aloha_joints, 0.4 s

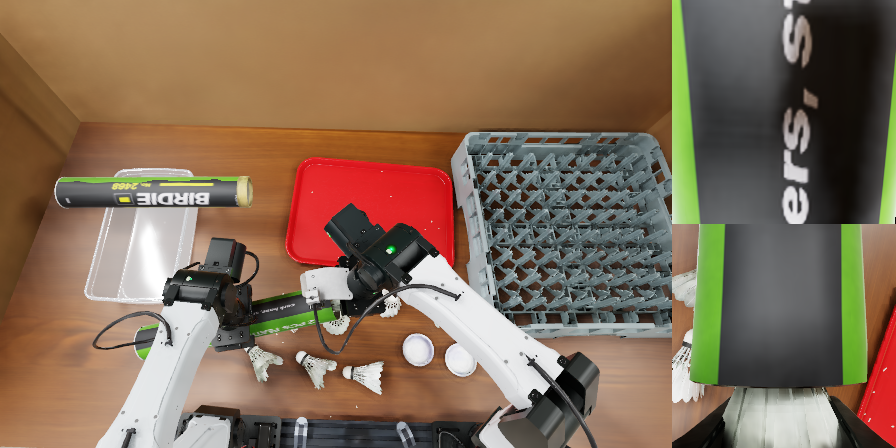R joints 43 103 96 -73 -13 -57, 240 31 190, -6 27 -96, 98 18 -1, 41. L joints -2 75 54 -69 2 -104, 200 231 123, 0 -3 -100, 98 18 -1, 67. Camera 75 54 891, 41 0 -91, 3 -100 1
[-0.040, 1.304, 0.935, -1.204, 0.028, -1.809, 0.72, 0.750, 1.804, 1.670, -1.282, -0.225, -0.989, 0.44]

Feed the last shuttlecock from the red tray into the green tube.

[-0.032, 1.308, 0.941, -1.206, 0.053, -1.802, 0.28, 0.751, 1.808, 1.673, -1.284, -0.227, -0.987, 0.86]
